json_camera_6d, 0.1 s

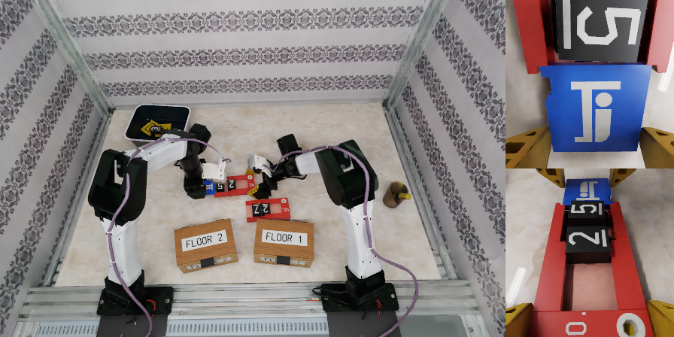R -10 49 1023, -86 34 37, -8 -83 56, 70. L -175 60 1015, 8 55 83, 8 83 -56, 56. Camera 893, -3 -56 -83
{"right": {"position": [-0.010, 0.049, 1.023], "rotation": [-0.496, -0.450, -0.743, -0.082, -0.827, 0.556], "gripper": 0.070}, "left": {"position": [-0.175, 0.060, 1.015], "rotation": [0.994, -0.111, -0.018, 0.082, 0.825, -0.558], "gripper": 0.056}}

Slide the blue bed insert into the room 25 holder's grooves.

{"right": {"position": [-0.010, 0.049, 1.023], "rotation": [-0.495, -0.450, -0.743, -0.082, -0.827, 0.555], "gripper": 0.059}, "left": {"position": [-0.173, 0.062, 1.019], "rotation": [0.993, -0.116, -0.021, 0.084, 0.825, -0.559], "gripper": 0.049}}
